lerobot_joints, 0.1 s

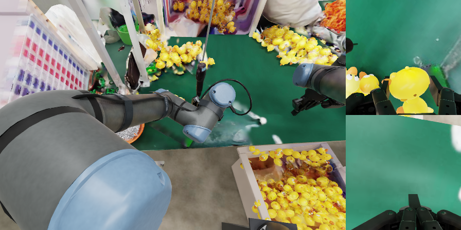R joints -97 -115 -102 -63 98 156, 529 -460 52, -16 17 -97, -24 95 21, 0. L joints -119 -113 -114 -32 108 24, 480 -20 58, 31 18 -93, -73 -58 -36, 56. Camera 67 10 760, 49 11 -86, 12 -99 -6
{"right_j1.pos": -96.9, "right_j2.pos": -114.7, "right_j3.pos": -102.3, "right_j4.pos": -63.4, "right_j5.pos": 98.4, "right_j6.pos": 156.5, "right_grip.pos": 0, "left_j1.pos": -119.3, "left_j2.pos": -113.0, "left_j3.pos": -114.0, "left_j4.pos": -32.0, "left_j5.pos": 108.1, "left_j6.pos": 23.8, "left_grip.pos": 64}

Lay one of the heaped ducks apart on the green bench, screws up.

{"right_j1.pos": -96.9, "right_j2.pos": -114.7, "right_j3.pos": -102.3, "right_j4.pos": -63.4, "right_j5.pos": 98.4, "right_j6.pos": 156.5, "right_grip.pos": 0, "left_j1.pos": -119.5, "left_j2.pos": -113.5, "left_j3.pos": -112.9, "left_j4.pos": -33.3, "left_j5.pos": 107.3, "left_j6.pos": 30.5, "left_grip.pos": 17}
